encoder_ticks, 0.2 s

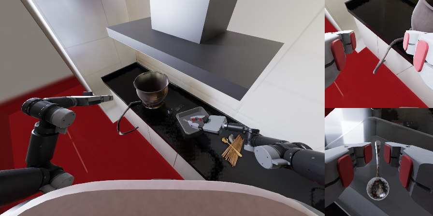R joints -55 86 -97 0 -75 44 -138, 593 -226 39, 52 64 -57, 78 -63 0, 30. L joints -107 -88 116 -121 12 91 -23, 621 423 288, 76 2 -65, -1 -100 -4, 106. Torso joints 242. Base. Camera 79 -1 829, 64 1 -77, 1 -100 -1
1419,3027,940,2052,1200,2553,483,30,834,1051,3363,667,2189,3085,1785,106,242,0,0,2048

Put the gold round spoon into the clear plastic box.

1430,3027,986,2043,1149,2553,488,29,846,1051,3362,673,2193,3070,1785,106,251,0,0,2048
